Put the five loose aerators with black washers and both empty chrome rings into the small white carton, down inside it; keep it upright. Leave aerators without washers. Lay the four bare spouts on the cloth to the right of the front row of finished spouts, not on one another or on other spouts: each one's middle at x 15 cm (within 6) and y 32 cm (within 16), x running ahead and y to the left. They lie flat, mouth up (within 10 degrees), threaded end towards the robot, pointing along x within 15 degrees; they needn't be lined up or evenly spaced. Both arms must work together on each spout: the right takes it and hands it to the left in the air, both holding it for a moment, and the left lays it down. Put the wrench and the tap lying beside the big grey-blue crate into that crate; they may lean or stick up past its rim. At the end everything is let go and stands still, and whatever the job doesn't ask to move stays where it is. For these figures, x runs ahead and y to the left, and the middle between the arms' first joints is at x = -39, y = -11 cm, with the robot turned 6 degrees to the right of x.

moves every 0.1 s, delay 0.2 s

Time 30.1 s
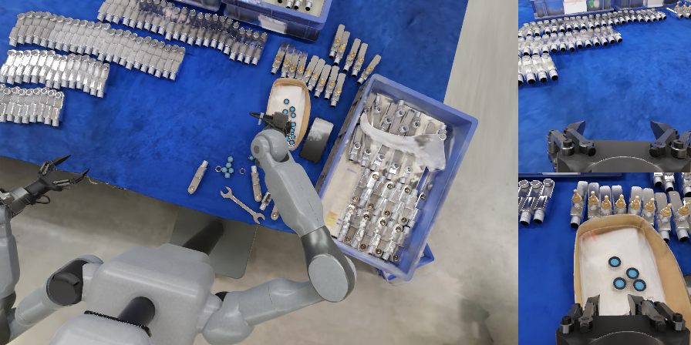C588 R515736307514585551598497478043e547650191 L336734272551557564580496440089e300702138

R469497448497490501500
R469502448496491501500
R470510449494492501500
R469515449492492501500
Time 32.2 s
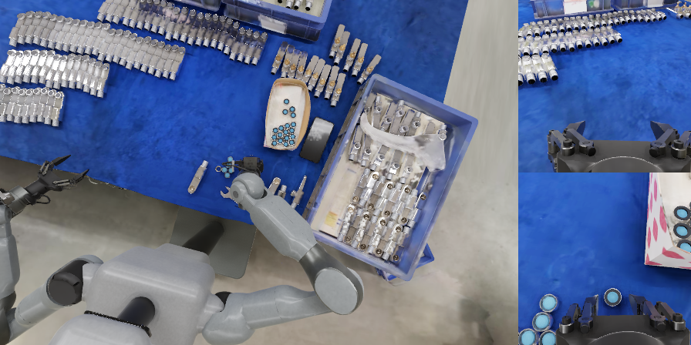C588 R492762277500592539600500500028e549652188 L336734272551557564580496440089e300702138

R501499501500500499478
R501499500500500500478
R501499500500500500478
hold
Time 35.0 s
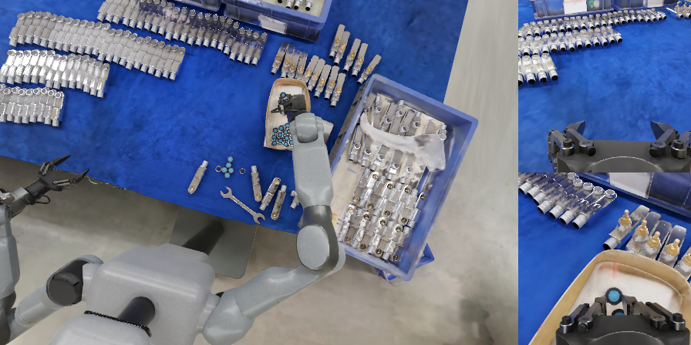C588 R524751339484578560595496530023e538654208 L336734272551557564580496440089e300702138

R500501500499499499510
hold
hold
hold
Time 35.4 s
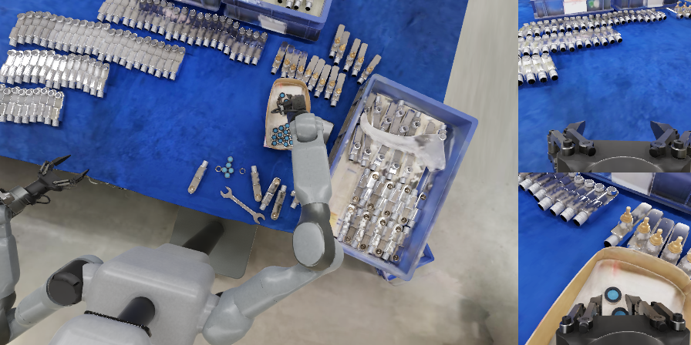C588 R524752339484579560595496531033e536653209 L336734272551557564580496440089e300702138

hold
R499492498
R498483497500499500500
R493468483499492499507
R490460469497487498507
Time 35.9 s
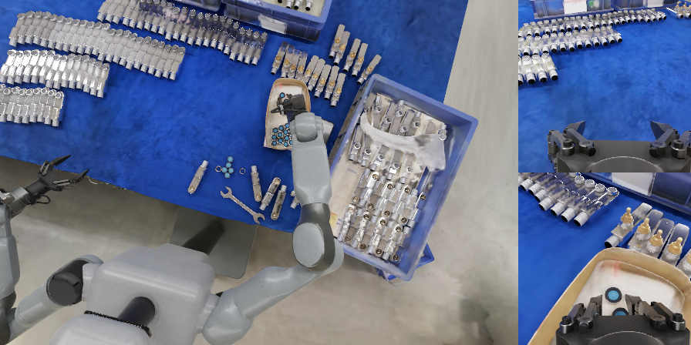C588 R523749338483579559595497531033e537650207 L336734272551557564580496440089e300702138

R487462457497482497509
R482470449497478497505e501468469
R480483443496476497500e501472471
R481488442496475495500
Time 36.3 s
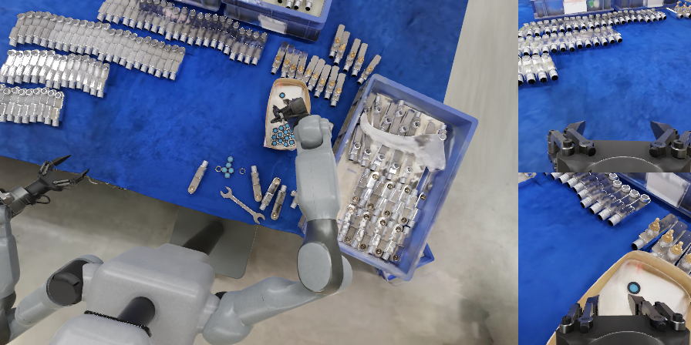C588 R515735318470583547580496560043e538639197 L336734272551557564580496440089e300702138

R478495441495475495500
R476498441495475495500
R474504441496474495500
R473507442496474495500e507497482
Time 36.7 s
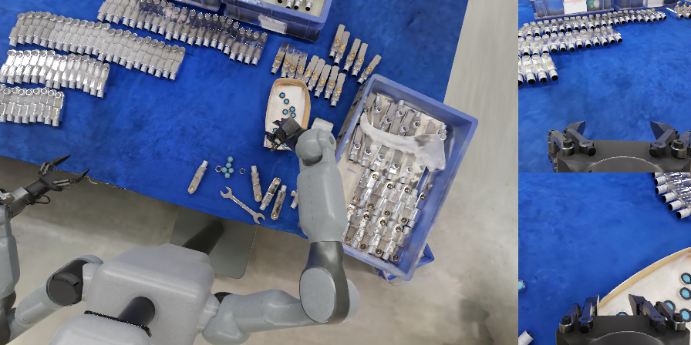C588 R505734293462588527551495586043e538633188 L336734272551557564580496440089e300702138

R472513443495475495500e507501486
R469515447497475496500
R471521454497478496500
R474524461497482496500
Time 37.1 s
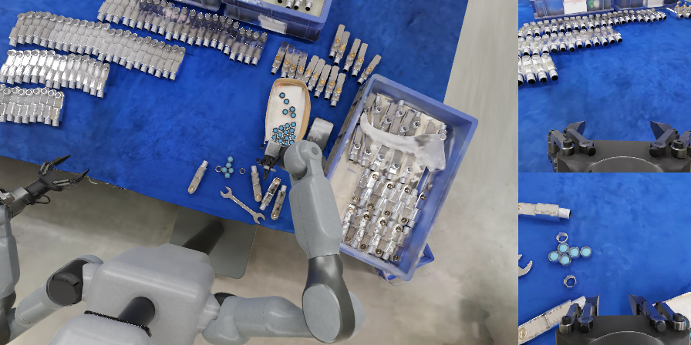C588 R496739273462592510521497598043e539631184 L336734272551557564580496440089e300702138

R483521476498489497500
R489517488499495499500e502506506
R495510496e504507503
R497504498
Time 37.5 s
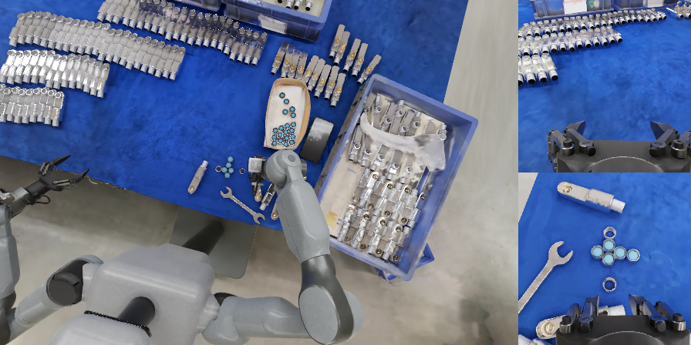C588 R489746263466594502504499600043e538630184 L336734272551557564580496440089e300702138

hold
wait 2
R496512500
R492522500
R489530497
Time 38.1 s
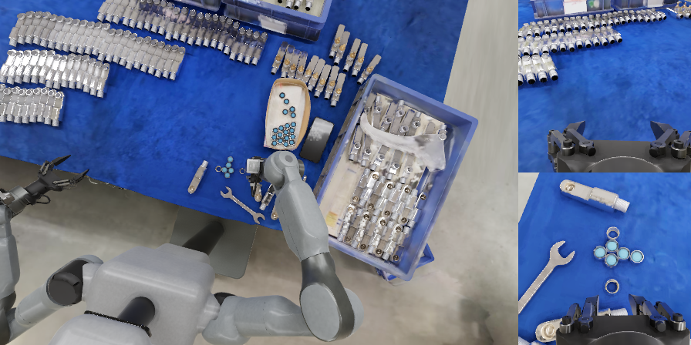C588 R488748263465594503504498600043e539632186 L336734272551557564580496440089e300702138

R487532498
R490524497
R493516497
R497508499499499500460e503507504
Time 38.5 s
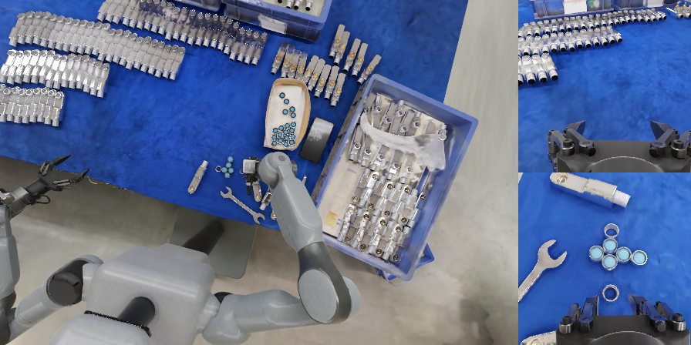C588 R484759263465594502504499600043e539635191 L336734272551557564580496440089e300702138

R498504499499499500460e503506502
R499501500500500500469
R500500500500500500478
R500500500500500500478
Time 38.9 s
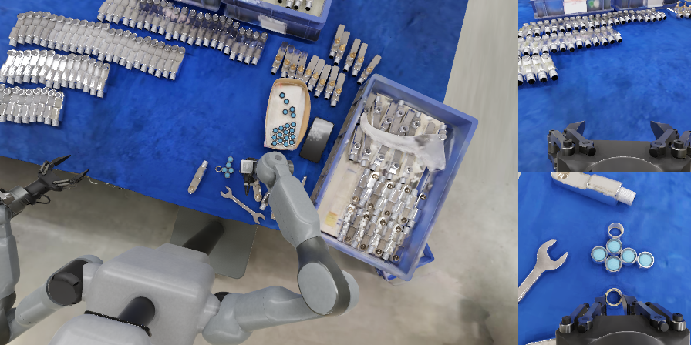C588 R483761263465594501503500600023e539637192 L336734272551557564580496440089e300702138

R500500500500500500478
R501491501
R501482501500501500490
R507462511501506500490
R512447517501509500490
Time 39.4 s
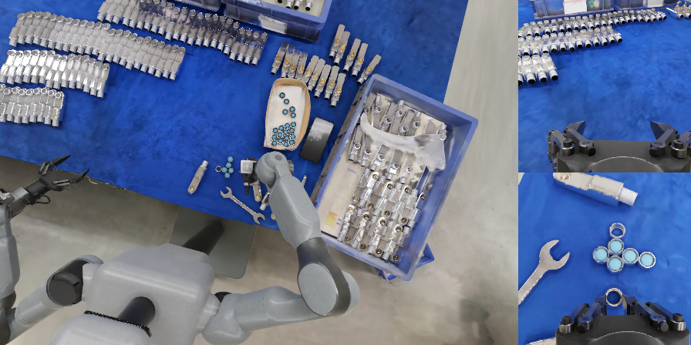C588 R483759262465594500503501600023e539636191 L336734272551557564580496440089e300702138

R523445533502516500490
R531452542502521500490e502496490
R538467549501524500490e501502501
R539477552501525501490
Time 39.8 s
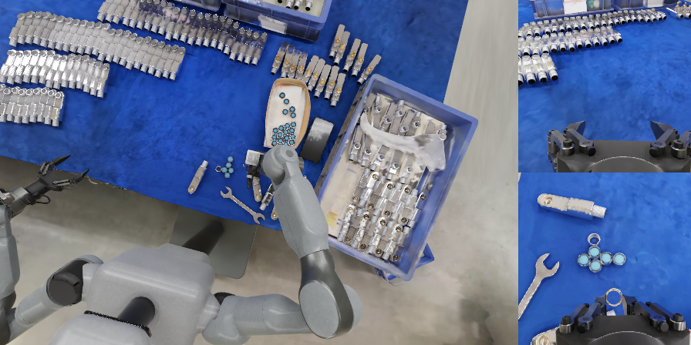C588 R492740272467594507525501597023e538632187 L336734272551557564580496440089e300702138

R542493552501524499490
R543502553501522499490
R541513551500519500490
R541520550501517499490
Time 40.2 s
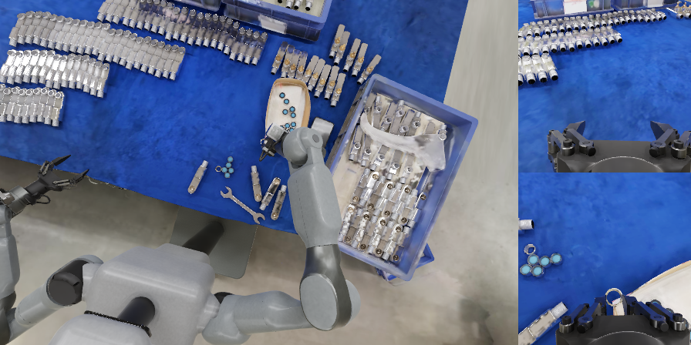C588 R511735296472594521560500580023e537636194 L336734272551557564580496440089e300702138

R535530543500514499490
R530536537500511499490e488523535
R519534523500507499490e489516526
R510528511500503499490
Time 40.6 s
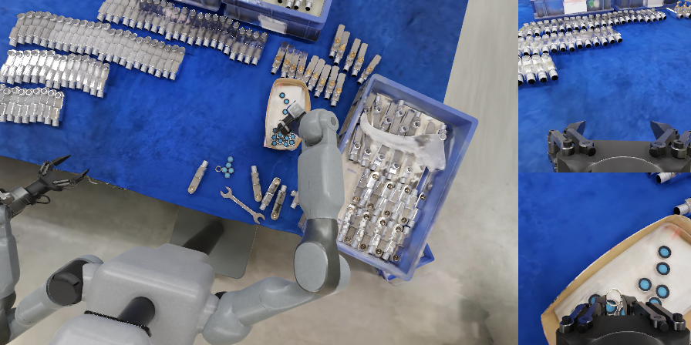C588 R523744312476593527573499568023e535642204 L336734272551557564580496440089e300702138

R503516504
R501509501
R500503501500500500514e493497505
R500502501500500500512e492495505
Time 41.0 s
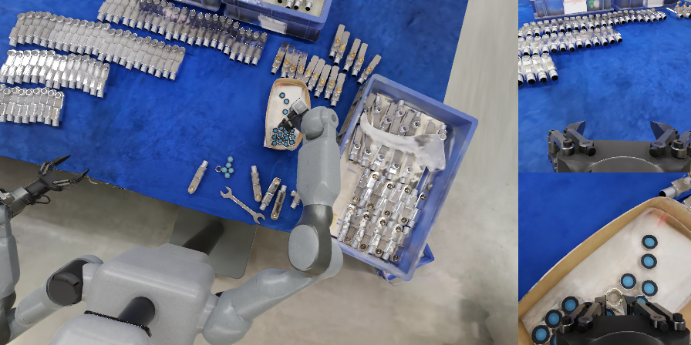C588 R526752314478594527575498566023e533646209 L336734272551557564580496440089e300702138

R501500502500500499510
R500498503
R500498502
R500498501
